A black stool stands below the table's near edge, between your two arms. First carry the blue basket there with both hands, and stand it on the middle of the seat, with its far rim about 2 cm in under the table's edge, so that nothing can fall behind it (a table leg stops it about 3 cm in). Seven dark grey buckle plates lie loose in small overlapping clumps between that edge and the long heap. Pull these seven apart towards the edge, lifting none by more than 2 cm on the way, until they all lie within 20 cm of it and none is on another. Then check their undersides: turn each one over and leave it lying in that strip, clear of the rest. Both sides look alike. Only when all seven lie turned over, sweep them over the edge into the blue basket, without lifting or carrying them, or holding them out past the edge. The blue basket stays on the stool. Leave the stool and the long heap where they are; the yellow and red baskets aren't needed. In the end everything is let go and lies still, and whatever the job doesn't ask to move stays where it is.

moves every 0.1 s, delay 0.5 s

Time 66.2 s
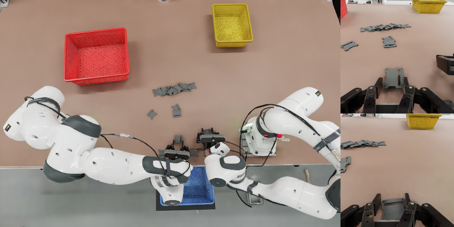C573 R557781311500560580600495503050e660682241 L515778293506556583600496495045e428657266

R500489468504506503490 L493500477499494506490
R499491470504505503490 L492499485498495506490
R498493470504504502490 L491500490497495506490
R497494476504503502490 L490500493497496506490
R496495481503502502490 L489500494496496506490
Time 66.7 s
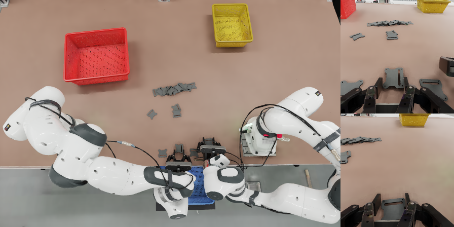C573 R559781297506560579600495496050e659681241 L516780280502556583600496501045e429665262

R496497488502502502490 L489500494496496506490
R496498493501501502490 L489500494496496506490
R496499495 L489500494496496506518
R496499495 L490499495497496506518
R496499495 L493499497498497504518
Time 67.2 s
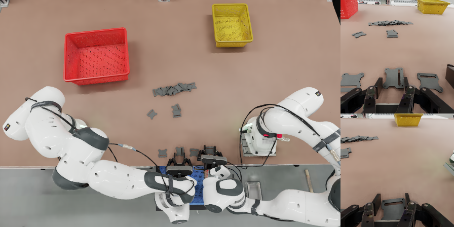C573 R560781287509558581600495492050e658682240 L516780278501554584600495502045e429669261

R496499495 L495498499499498503509
R496499495 L498497501
R496499495 L499496501
R496499495 L500497501
R496499495 L500498500
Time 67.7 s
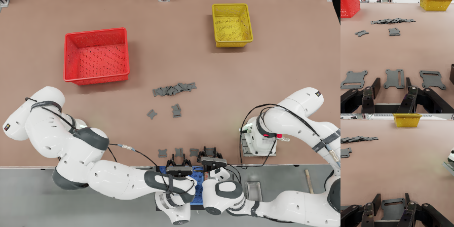C573 R560781286509558581600495492050e658682240 L514781276497557582600499504063e429669261

R496499495 L499498500
R496499495
R496499495
R496499495
R496499495
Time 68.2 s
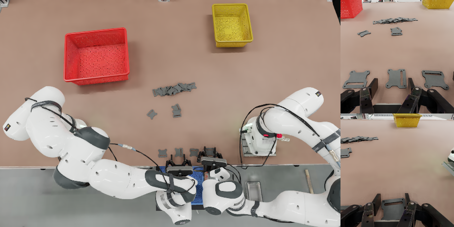C573 R560781286509558581600495492050e658682240 L514781277495557582600501505063e430670261

R496499495501501503518 L499492501
R496499495501501503518 L499486502
R496499495501501503518 L499477513
R496498496501501503510 L498469525500499500500
R496497499 L498473525
R497493500 L496479537
R497489501 L495486544500500500500
R497486501 L495492550
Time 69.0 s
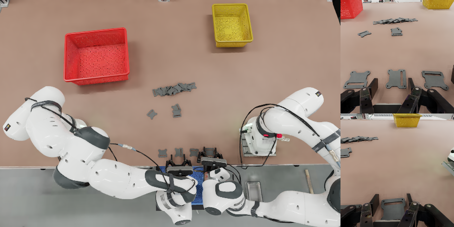C573 R560781285509558581600496492068e658682240 L514779277495557582600501506063e430668262

R499479499 L497495554500501500500
R502471497 L498496555e501474524
R505464497 L500495555501502499500e501476524
R507467499 L500495539500503498500
R514471493 L499496537500503498500
